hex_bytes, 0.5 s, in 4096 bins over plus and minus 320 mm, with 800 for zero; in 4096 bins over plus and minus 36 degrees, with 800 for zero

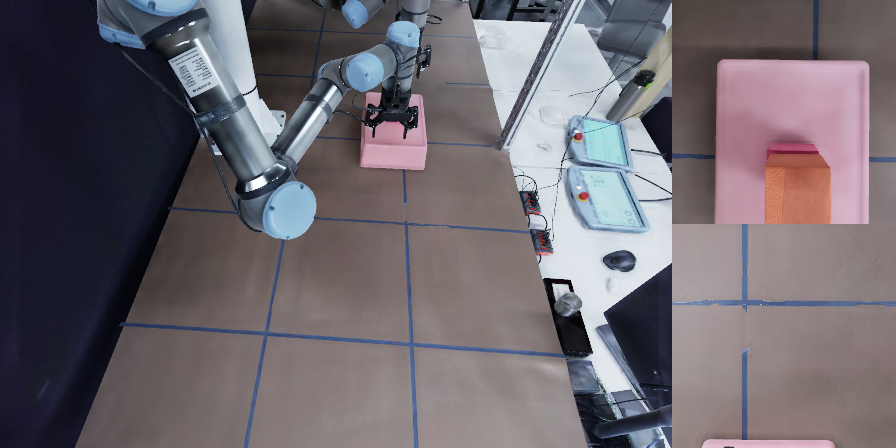R 157 764 858, 0 100 0, -100 0 8, 87. L 223 735 1114, 0 100 0, 100 0 -6, 88. Camera 1017, 0 82 58, 100 0 0

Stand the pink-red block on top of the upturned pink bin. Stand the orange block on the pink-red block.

done
